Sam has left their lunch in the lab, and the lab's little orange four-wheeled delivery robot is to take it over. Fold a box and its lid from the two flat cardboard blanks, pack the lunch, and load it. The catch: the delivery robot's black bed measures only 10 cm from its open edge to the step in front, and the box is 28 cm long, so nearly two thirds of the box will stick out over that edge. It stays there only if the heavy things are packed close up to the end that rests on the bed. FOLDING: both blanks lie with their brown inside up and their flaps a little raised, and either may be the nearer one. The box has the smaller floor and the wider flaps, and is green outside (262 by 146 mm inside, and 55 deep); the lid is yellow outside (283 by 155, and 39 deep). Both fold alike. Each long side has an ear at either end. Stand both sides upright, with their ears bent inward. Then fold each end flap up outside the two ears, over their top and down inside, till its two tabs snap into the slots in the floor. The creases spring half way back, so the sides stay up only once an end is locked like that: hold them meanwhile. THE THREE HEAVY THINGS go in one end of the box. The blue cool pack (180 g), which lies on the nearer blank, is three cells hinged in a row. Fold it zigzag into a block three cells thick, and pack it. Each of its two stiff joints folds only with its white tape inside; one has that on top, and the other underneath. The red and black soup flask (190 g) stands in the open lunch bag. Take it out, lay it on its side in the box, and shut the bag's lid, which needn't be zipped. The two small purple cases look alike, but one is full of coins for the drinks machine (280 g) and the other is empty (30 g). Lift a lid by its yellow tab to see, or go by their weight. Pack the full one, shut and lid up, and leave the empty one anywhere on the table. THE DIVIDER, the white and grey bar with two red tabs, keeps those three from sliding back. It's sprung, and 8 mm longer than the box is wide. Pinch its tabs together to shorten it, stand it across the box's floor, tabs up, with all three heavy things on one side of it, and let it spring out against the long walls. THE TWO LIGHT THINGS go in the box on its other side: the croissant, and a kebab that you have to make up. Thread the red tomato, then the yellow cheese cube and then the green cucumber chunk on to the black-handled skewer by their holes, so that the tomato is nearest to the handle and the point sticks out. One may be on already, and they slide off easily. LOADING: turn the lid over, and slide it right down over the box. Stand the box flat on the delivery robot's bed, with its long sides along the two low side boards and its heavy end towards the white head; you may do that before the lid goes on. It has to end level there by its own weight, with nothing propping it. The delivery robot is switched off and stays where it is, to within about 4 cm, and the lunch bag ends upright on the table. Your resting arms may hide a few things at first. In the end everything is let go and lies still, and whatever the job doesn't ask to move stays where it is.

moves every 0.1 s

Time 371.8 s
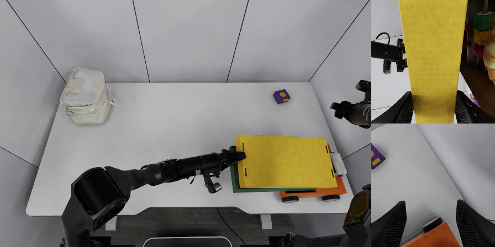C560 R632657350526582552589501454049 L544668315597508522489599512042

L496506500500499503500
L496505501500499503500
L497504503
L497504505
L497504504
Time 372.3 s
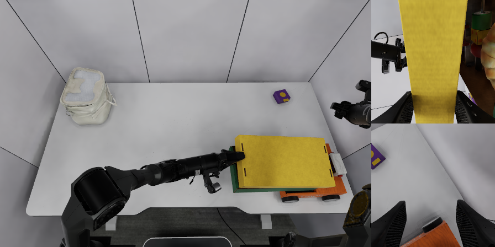C560 R632657350526582552589501454049 L544668315597508523489599512042

L497503503
L498503502
L498503502
L498503502
L499503502
L499503502
L498503502
L498503502
L498502502
L499503502
L498503502
L498503502
L498503502
L499503502
L499503502
L499503502
L499502502
L499502502
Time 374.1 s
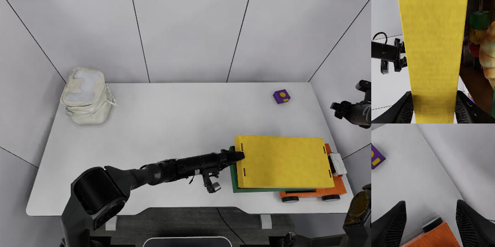C560 R632657350526582552589501454049 L544669315597509522488599512042

L499502501
L499501501
hold
L499501502
L499501502
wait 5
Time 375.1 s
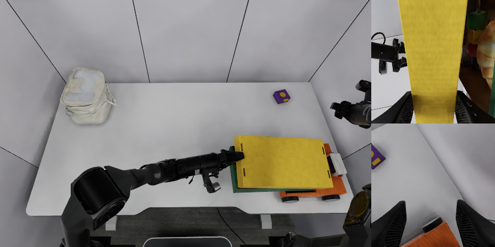C560 R632657350526582552589501454049 L544669316597510522487598512042

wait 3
L499502501498499500500
L499505501495499501500
L499508502493499501500
L499510502491499501500
L498510501492499501500
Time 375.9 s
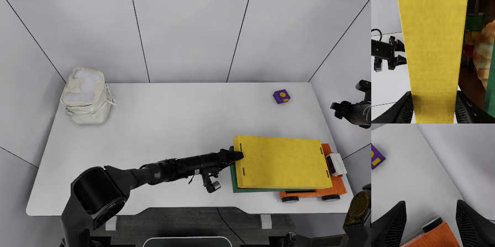C560 R632657350526582552589501454049 L543670316597512523486599506042

L498511501492499500500
L497511500493499500500
L496510500494500500500
L494510499496500500500
